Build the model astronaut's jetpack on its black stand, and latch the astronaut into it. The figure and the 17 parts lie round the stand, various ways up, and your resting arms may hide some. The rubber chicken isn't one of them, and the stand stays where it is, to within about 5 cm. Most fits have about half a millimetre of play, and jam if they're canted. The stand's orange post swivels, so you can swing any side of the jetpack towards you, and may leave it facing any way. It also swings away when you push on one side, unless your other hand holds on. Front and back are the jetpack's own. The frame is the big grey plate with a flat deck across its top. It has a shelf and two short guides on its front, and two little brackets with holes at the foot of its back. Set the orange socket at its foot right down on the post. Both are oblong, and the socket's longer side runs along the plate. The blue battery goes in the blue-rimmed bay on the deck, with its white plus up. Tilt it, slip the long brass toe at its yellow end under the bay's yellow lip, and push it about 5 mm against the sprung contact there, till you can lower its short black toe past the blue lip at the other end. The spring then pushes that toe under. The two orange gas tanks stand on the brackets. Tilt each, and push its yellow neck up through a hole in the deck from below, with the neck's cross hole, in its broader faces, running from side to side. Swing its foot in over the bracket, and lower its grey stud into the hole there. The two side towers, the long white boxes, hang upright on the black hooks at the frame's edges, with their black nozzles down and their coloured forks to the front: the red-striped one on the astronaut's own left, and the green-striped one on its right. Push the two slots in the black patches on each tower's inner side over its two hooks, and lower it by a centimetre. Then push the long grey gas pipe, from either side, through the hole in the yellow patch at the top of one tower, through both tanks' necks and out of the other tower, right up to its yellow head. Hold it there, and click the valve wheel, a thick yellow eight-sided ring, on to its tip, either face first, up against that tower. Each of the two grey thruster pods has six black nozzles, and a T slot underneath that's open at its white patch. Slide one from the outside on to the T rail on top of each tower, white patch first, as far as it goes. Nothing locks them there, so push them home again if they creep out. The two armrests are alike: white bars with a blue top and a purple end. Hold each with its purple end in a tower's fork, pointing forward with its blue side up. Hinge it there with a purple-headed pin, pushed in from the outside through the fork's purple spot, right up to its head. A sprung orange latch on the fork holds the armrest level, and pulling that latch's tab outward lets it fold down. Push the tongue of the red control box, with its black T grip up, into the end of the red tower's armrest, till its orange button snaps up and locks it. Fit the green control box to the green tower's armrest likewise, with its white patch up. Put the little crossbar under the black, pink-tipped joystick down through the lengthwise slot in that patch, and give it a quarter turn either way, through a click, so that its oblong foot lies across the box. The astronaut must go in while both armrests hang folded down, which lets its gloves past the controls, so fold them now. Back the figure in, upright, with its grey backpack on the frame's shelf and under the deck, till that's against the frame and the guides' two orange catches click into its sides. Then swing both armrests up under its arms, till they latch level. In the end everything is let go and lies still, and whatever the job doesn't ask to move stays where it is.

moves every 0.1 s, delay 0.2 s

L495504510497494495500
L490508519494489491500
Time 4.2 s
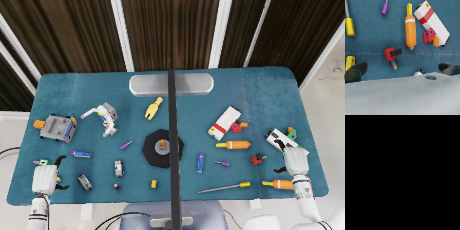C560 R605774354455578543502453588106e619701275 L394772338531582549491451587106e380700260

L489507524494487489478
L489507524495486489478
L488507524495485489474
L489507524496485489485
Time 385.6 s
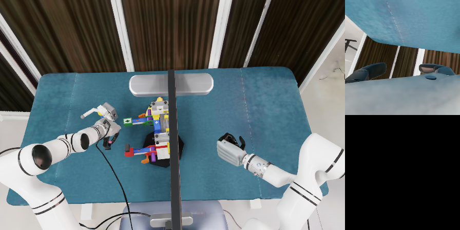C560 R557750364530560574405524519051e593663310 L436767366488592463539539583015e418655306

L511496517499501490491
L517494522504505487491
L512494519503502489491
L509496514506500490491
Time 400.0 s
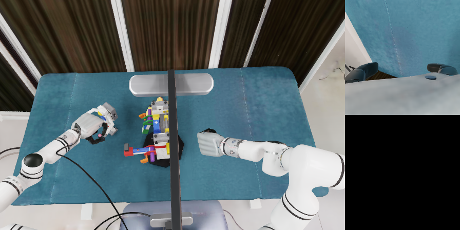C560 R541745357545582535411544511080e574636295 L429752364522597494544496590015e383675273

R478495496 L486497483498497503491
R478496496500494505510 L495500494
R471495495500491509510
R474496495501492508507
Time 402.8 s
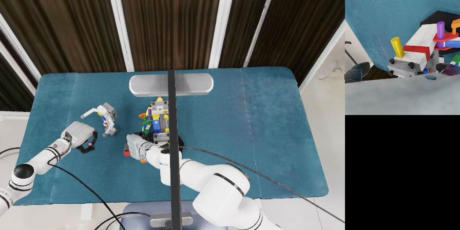C560 R484741353557577529418552524100e525638286 L422750356518598491539501592015e383668264

hold
hold
R506502505
R512505510
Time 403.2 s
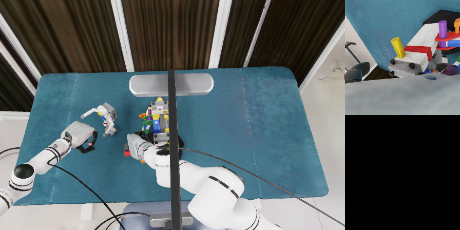C560 R484741353559576528419554526100e523639285 L422750356518598491539501592015e383668264

R517508512
R517509511
R515507507
R514504504
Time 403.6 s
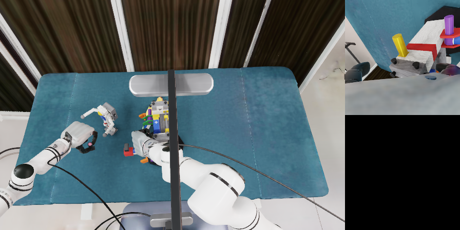C560 R488743356559576528419553526100e523640287 L422750356518598491539501592015e383668264

R516502499
R520500496
R524500496
R527500497
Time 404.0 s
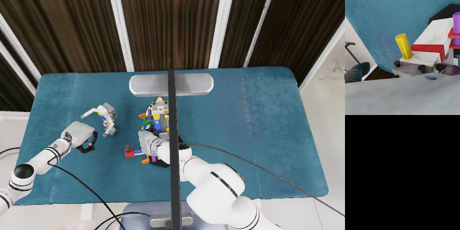C560 R494745357559576528419553525100e523640287 L422750356518598491539501592015e383668264

R528499501
R527499504
R525500507
R525500509
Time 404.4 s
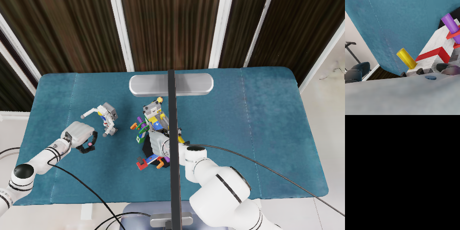C560 R504745357559576529419553525101e525638285 L422750356518598491539501592015e383668264

R522500510
R518501510
R505498499
R496496490
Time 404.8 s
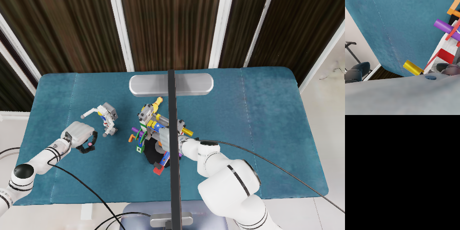C560 R512745361559576528419553525101e529637288 L422750356518598491539501592015e383668264

R492496489
R493496492
R494495493
R493495493
